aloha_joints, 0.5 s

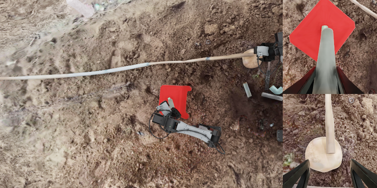R joints 10 136 122 -57 -41 -78, 499 -61 151, 12 69 -71, 98 2 19, 65. L joints 74 62 82 -89 22 33, 114 429 314, 45 20 -87, 57 -81 11, 31. Camera 23 -21 1811, 12 40 -91, 6 -91 -40
[1.283, 1.091, 1.425, -1.556, 0.388, 0.578, 0.31, 0.180, 2.368, 2.125, -0.993, -0.714, -1.356, 0.66]

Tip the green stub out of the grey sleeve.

[0.780, 0.901, 1.139, -1.080, 0.476, 0.436, 0.00, 0.180, 2.368, 2.125, -0.993, -0.714, -1.356, 0.67]
